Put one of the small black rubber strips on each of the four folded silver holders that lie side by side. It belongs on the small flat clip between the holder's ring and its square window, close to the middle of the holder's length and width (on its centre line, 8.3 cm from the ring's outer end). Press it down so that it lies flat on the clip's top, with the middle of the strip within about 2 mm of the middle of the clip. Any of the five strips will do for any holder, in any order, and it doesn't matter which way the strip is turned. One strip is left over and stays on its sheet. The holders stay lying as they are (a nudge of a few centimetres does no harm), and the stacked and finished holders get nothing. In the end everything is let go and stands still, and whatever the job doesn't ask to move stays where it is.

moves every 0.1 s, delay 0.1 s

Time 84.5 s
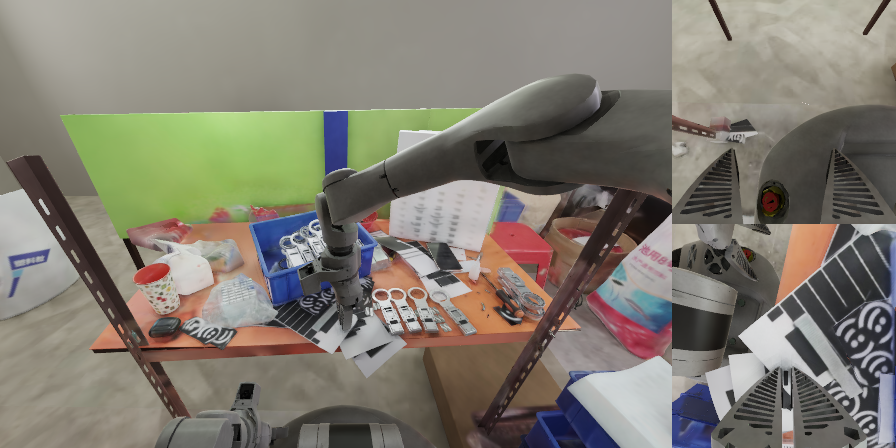C530 R504646370502600508472493596012e563525328 L449706338501593536600500496119e440602228 E500530

R500502500
R500502500500500499488
R501502499500500499487
hold
hold
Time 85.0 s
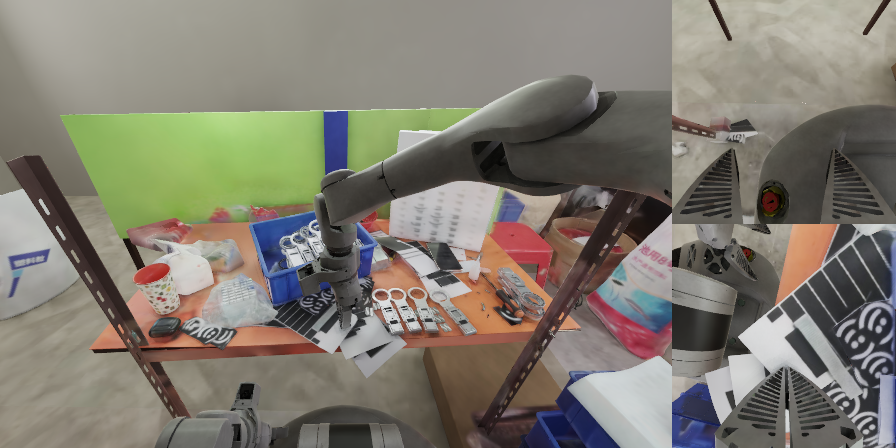C530 R504646370502600508472493596000e563525328 L449706338501593536600500496119e440602228 E500530

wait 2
R501496500
R501490500
R506483501498501503499
R510480503496501507499
R506486503497500506499
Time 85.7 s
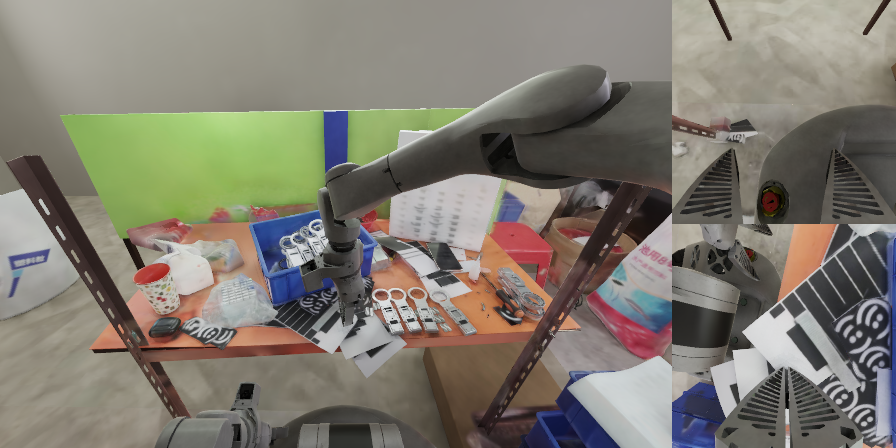C530 R506642370500600507472494596000e565523328 L449706338501593536600500496119e440602228 E500530

R501493502
R498498500
R498498500
R498498500
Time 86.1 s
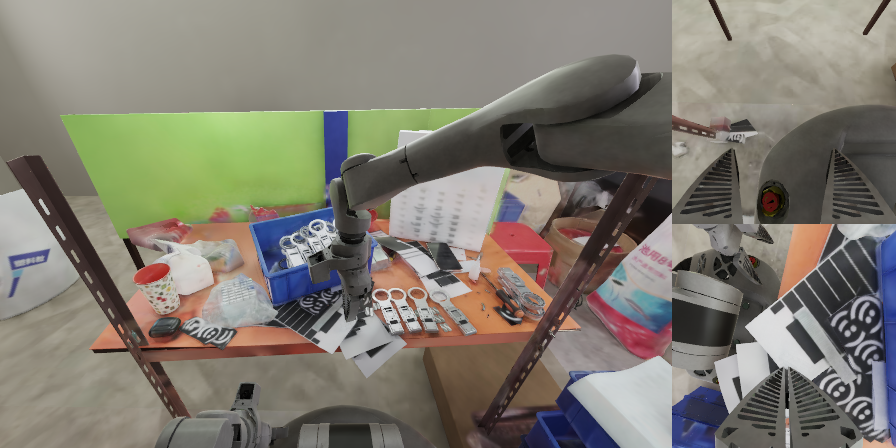C530 R507640370497600505473494596000e570521328 L449706338501593536600500496119e440602228 E500530

R498498500
R498499500
R499499500
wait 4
R497505499501500498499
R495508499502500497499
R495510499502501496499
R496509499502501497499
